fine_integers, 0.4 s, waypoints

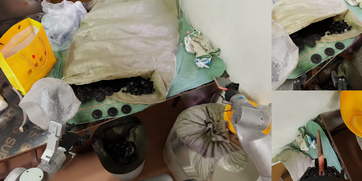R 396 -475 174, 68 -39 -62, -52 34 -78, 10. L 418 160 133, 70 -50 -50, -58 -82 0, 62. Camera 116 19 876, 48 -15 -87, -29 -96 0
39592,-47533,17381,-12014,21765,-10314,1032,41767,16024,13269,23678,-7524,13638,6223

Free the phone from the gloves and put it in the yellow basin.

25500,-52934,16914,-13158,21425,-9902,0,41768,16045,13253,23704,-7524,13621,6244
